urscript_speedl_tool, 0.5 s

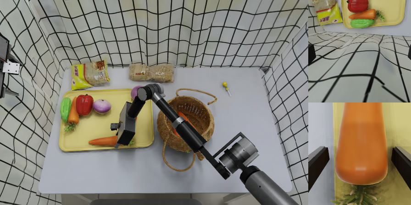R -158 947 350, -42 87 -26, -3 27 96, 56. L -390 536 380, 2 95 30, 0 30 -95, 82. Camera 981, 0 87 49, 100 0 0

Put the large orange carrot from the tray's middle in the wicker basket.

speedl(in_tool([0.003, 0.000, 0.007, 0.01, 0.00, -0.02]), a=5) # right
rq_move(186) # right
speedl(in_tool([0.000, 0.000, 0.000, 0.00, 0.00, 0.00]), a=5) # left
rq_move(0) # left
